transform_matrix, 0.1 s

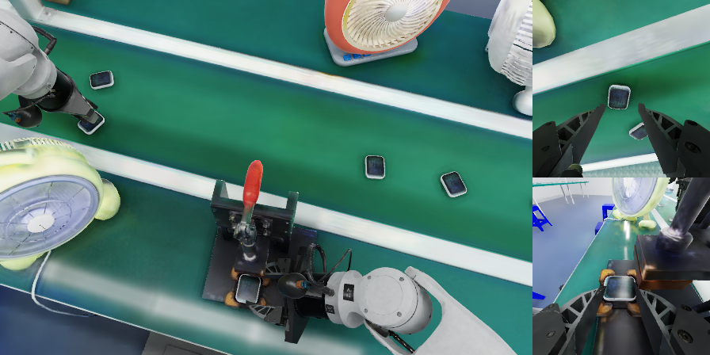R 223 65 34, -7 81 -58, 100 8 0, 46. L 463 482 40, 19 -6 -98, 27 96 0, 57. Camera 113 7 823, 37 10 -92, 27 -96 0
right matrix: -0.051 0.996 -0.067 0.223 0.576 0.084 0.813 0.065 0.816 0.003 -0.578 0.034; gripper: 0.046
left matrix: -0.942 0.274 0.195 0.463 0.268 0.962 -0.058 0.482 -0.203 -0.002 -0.979 0.040; gripper: 0.057

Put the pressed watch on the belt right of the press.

right matrix: -0.051 0.997 -0.066 0.223 0.576 0.083 0.813 0.065 0.816 0.003 -0.578 0.038; gripper: 0.035
left matrix: -0.918 0.344 0.198 0.463 0.336 0.939 -0.074 0.481 -0.212 -0.001 -0.977 0.038; gripper: 0.058
